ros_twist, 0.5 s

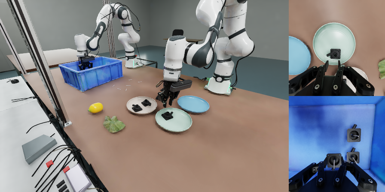R 567 -548 63, 1 0 -100, 100 8 1, 54. L 544 388 81, 1 -3 -100, 95 -32 2, 40. Camera 1082 696 479, -64 -59 -49, -67 74 0

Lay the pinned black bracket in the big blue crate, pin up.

right_twist: {linear: {x: 0.000, y: 0.000, z: -0.028}, angular: {x: 0.00, y: 0.00, z: 0.00}}
right_gripper: {position: 0.014}
left_twist: {linear: {x: 0.000, y: 0.000, z: -0.013}, angular: {x: 0.00, y: 0.00, z: 0.00}}
left_gripper: {position: 0.040}
